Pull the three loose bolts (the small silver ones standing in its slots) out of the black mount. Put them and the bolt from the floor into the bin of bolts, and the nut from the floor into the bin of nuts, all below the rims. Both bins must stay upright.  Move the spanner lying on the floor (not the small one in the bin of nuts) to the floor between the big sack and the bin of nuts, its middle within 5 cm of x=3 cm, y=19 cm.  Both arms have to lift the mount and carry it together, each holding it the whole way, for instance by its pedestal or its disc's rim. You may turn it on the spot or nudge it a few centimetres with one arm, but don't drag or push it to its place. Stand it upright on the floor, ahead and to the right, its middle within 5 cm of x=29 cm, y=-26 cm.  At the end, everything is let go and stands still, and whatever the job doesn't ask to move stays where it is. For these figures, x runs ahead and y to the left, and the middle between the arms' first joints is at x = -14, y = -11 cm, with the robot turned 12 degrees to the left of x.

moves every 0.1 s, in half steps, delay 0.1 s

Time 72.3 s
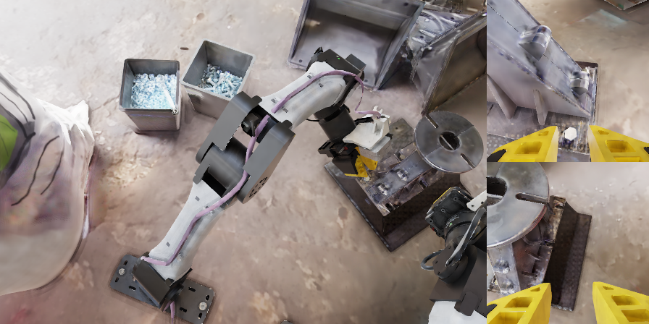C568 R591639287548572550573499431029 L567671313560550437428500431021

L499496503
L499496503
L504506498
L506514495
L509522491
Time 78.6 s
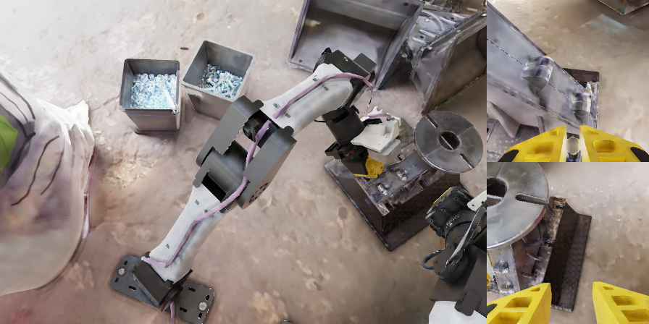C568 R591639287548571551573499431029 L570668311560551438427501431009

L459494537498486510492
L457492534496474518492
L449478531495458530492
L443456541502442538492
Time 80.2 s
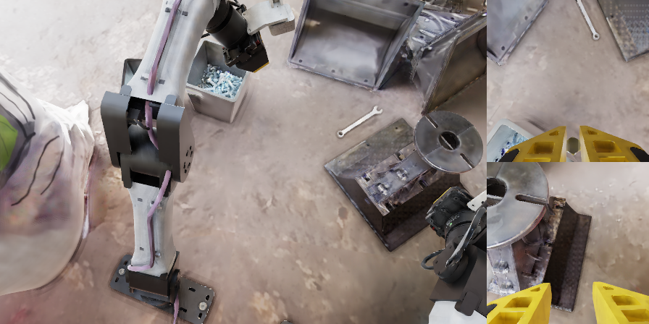C568 R591639287548571551573499431029 L511647362557582503524486404008

L409570550488444542492
L427584550493444542492
L449600540495446539492
L461602538502448538492
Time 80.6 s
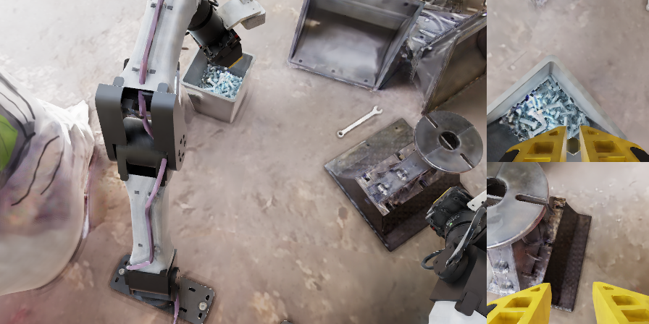C568 R591639287548571551573499431029 L498658369541591507550484415008

L477578534508456532492
L488548533516466526492
L494510532519476519492
L492490527518484513492
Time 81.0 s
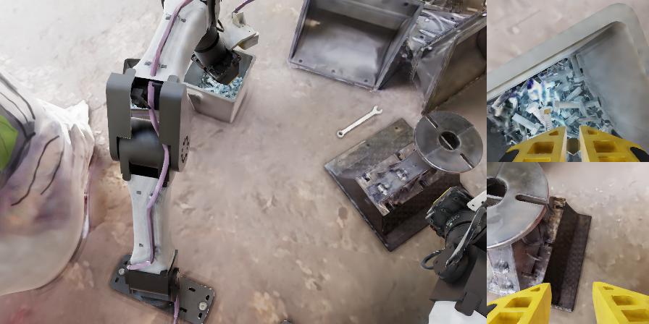C568 R591639287548571551573499431029 L495674370528596508567487427008

L491476523517490511514
L492474515515492510514
L492476511514494509512
L494476510512496510500
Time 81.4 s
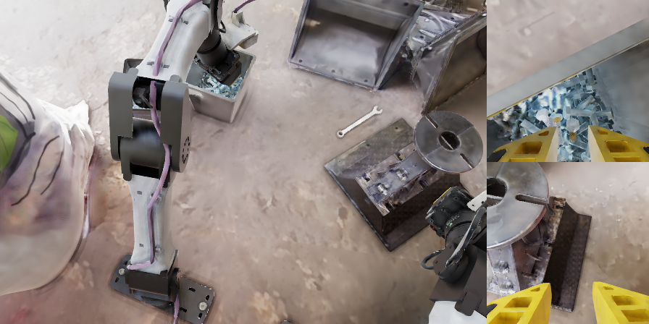C568 R591639287548571551573499431029 L494675372525596511570490429021

L497478506510498506500
L498488505505498506500
L497498504
L496502502
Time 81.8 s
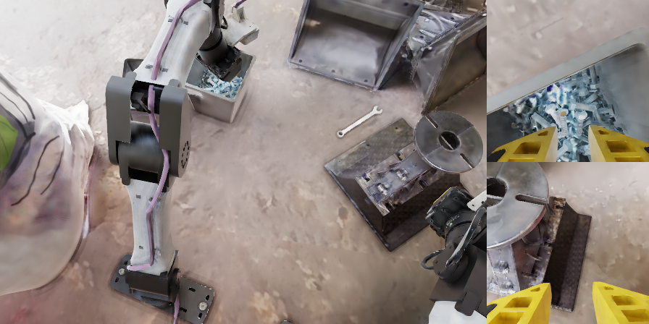C568 R591639287548571551573499431029 L494672372522596516571496430021

hold
hold
hold
L503470501501502497500
L504438500500504496500
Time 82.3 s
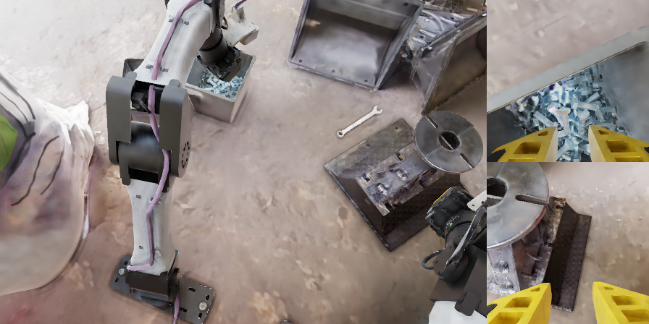C568 R591639287548571551573499431029 L493672373521596516571497430021

L510410497500514491500
L514406488496522488500
L536446470489528488500
L554490456481530490500
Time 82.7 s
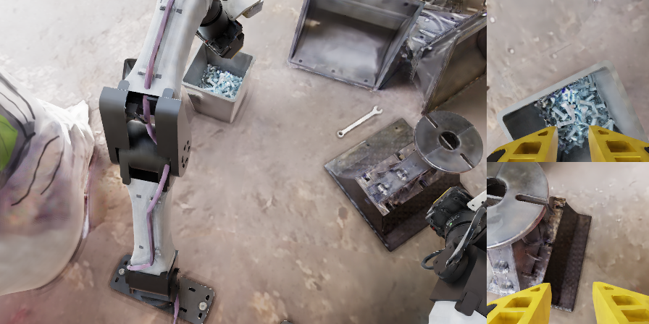C568 R591639287548571551573499431029 L495652376525593525568502427021

L595538444476524492506
L637556442480520492506
L663570444483514493500
L665572452490504494500
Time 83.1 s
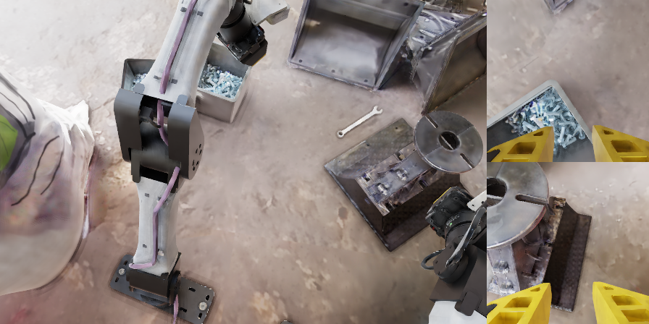C568 R591639287548571551573499431029 L510654368529594516558495419026

L659568467496496493500
L650576476497492495500
L646584482499490498500
L645600483497490499500
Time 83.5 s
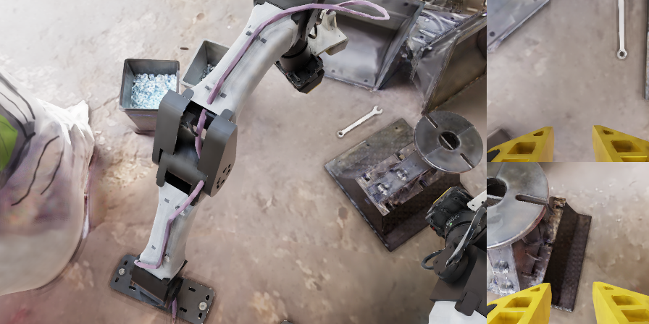C568 R591639287548571551573499431029 L537661359533594513554492416026

L629604487496490502500
L613592493497490504500
L598580501497492504500
L587580502497494506500
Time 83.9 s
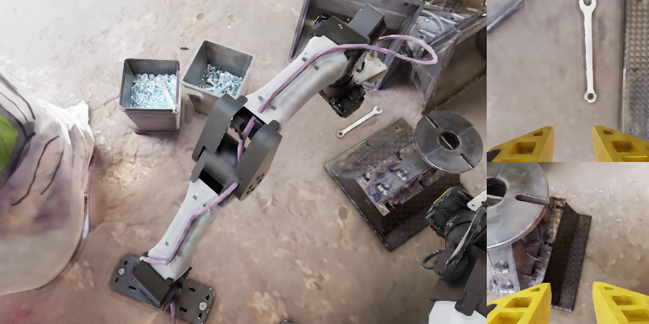C568 R591639287548571551573499431029 L559675354532594511554491417026

L560582498494496510500
L537588492490498515500
L507570492488498515500
L494550497490496512500
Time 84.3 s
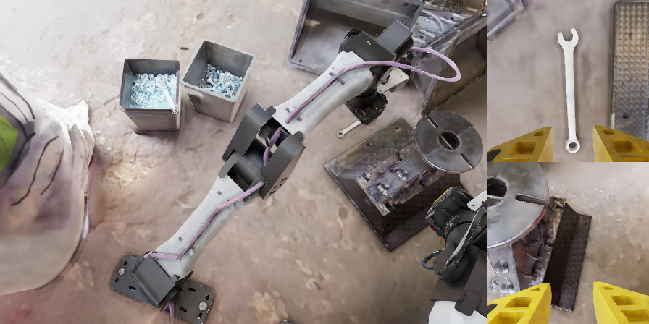C568 R591639287548571551573499431029 L571683354531594511555492417026

L486536494491498509500
L487530496493498508500
L488530495495498507500
L489528497495498507500
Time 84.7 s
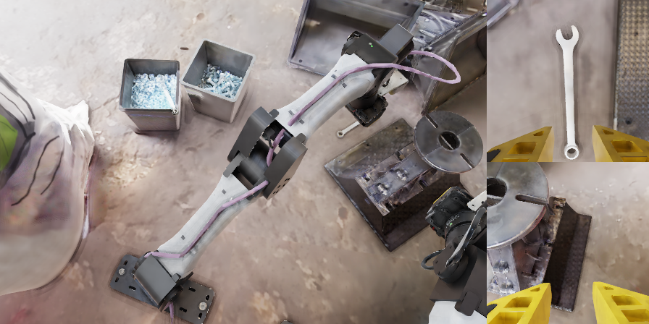C568 R591639287548571551573499431029 L571685354530595510555492417026

L490528498494498505500
L493522499
L497518499
L499510498
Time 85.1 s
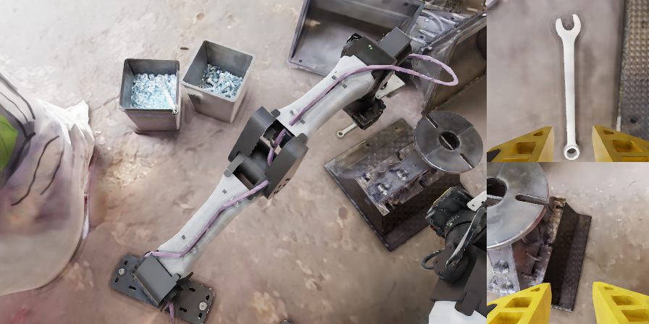C568 R591639287548571551573499431029 L570687353527596508556491418026

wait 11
L503496501
L503496501
L502496499
L503496501
L502512499503502501495
L502528499503502501495
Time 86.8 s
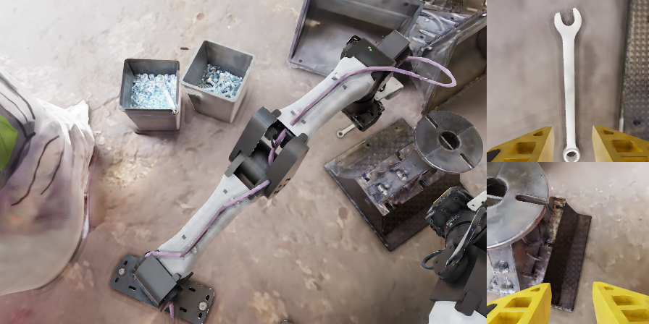C568 R591639287548571551573499431029 L570689353527596507556491418026

L500534500
L503518505
L508496511509500495500
L506496508509500495500
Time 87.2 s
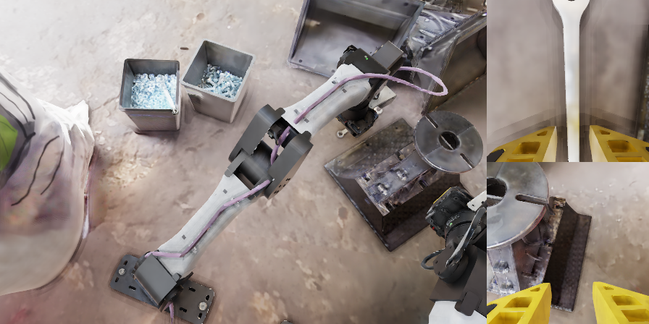C568 R591639287548571551573499431029 L569696352525597506556490418022

L500500504507500496500
L499504503
L499504503
L499504503
